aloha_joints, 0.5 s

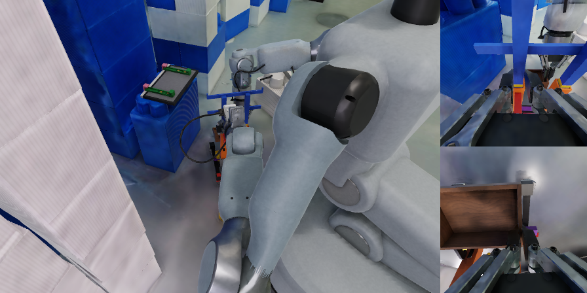R joints -13 67 -42 67 159 -20 81, 426 -69 146, -27 16 -95, -52 -85 0, 5. L joints 76 -47 4 -123 -33 24 -19, 408 55 300, 75 -43 -50, -50 -87 0, 16. Camera -143 566 1000, 50 -44 -75, -66 -75 0
[1.320, -0.827, 0.078, -2.148, -0.573, 0.416, -0.323, 0.16, -0.222, 1.171, -0.730, 1.169, 2.778, -0.351, 1.408, 0.05]

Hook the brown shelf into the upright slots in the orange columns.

[1.320, -0.827, 0.078, -2.148, -0.573, 0.416, -0.323, 0.00, -0.231, 1.165, -0.734, 1.187, 2.771, -0.337, 1.405, 0.00]
